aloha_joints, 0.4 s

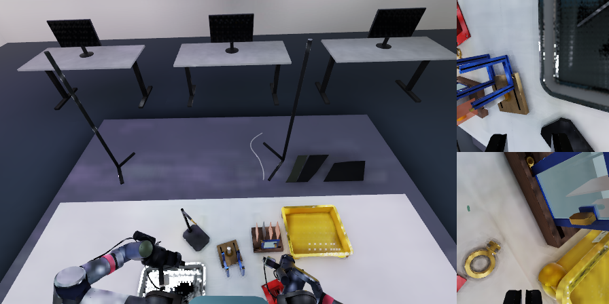R joints -4 -59 29 -135 -3 64 -95, 276 -261 110, 55 0 -83, 77 -37 51, 0. L joints -9 105 -20 -123 125 39 -98, 239 244 210, 1 -57 -82, 0 82 -57, 29. Camera -84 -27 1337, 69 3 -73, 1 -100 -3
[-0.160, 1.837, -0.350, -2.146, 2.187, 0.683, -1.702, 0.64, -0.067, -1.030, 0.505, -2.360, -0.052, 1.111, -1.656, 0.00]

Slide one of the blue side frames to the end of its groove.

[-0.160, 1.837, -0.350, -2.146, 2.187, 0.683, -1.702, 0.65, 0.004, -1.088, 0.690, -2.400, 0.225, 0.825, -1.883, 0.00]
